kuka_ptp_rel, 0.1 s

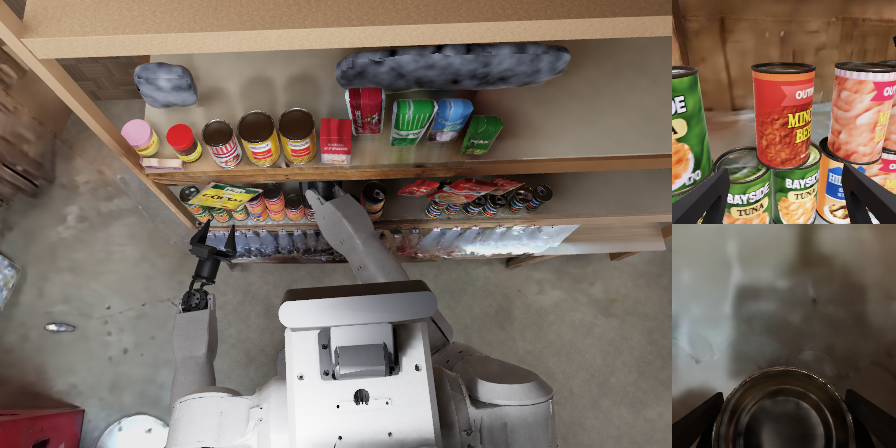R joints -15 1 31 82 -45 -51 -49, 631 46 75, 57 3 -82, 5 -100 0, 74. L joints -25 19 6 -98 22 -20 22, 478 323 123, 95 -31 7, -31 -95 0, 68. Camera 74 31 1346, 30 -2 -95, -6 -100 0

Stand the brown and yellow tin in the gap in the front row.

R: PTP_REL {A1 0.73, A2 -1.67, A3 0.91, A4 3.13, A5 1.08, A6 1.04, A7 1.18}
R: GRIP(63.0)
L: GRIP(67.6)
